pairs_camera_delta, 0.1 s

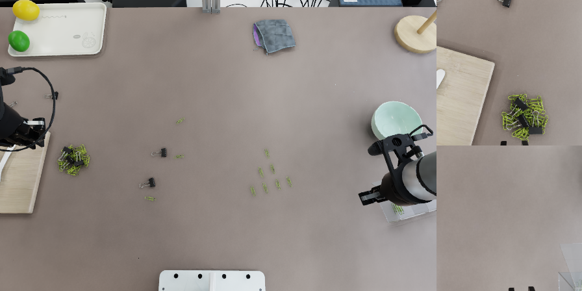R 370 126 683, 0 33 94, 97 -24 9, 18. L -444 -7 682, -1 34 94, 97 -24 9, 18. Camera 785, 1 -34 -94

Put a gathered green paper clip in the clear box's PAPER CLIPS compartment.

R: position x=-111 y=-12 z=+22 rotation rx=+0.0 ry=-0.4 rz=-0.3 grip=-1 | L: position x=+0 y=+0 z=+0 rotation rx=-0.1 ry=+0.0 rz=+0.0 grip=-1
